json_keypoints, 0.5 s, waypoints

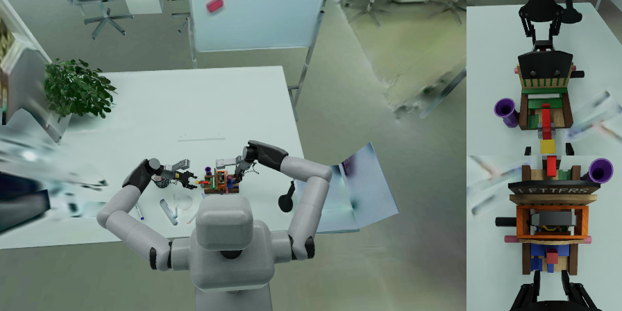R 443 -49 90, 0 26 -97, 100 -3 -1, 30. L 448 177 59, -2 -71 -70, -100 3 0, 52. Camera -170 4 1345, 51 -3 -86, -6 -100 0
{"right": {"points": [443.2, -80.5, 205.7, 418.0, -48.8, 90.0, 467.6, -50.1, 89.5]}, "left": {"points": [450.2, 262.5, 142.9, 412.3, 177.9, 58.7, 483.7, 175.8, 59.0]}}

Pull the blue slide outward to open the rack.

{"right": {"points": [444.0, -70.9, 163.9, 417.7, -39.0, 48.4, 468.7, -40.4, 47.7]}, "left": {"points": [450.5, 237.1, 109.8, 412.2, 152.7, 25.5, 484.4, 150.6, 25.8]}}
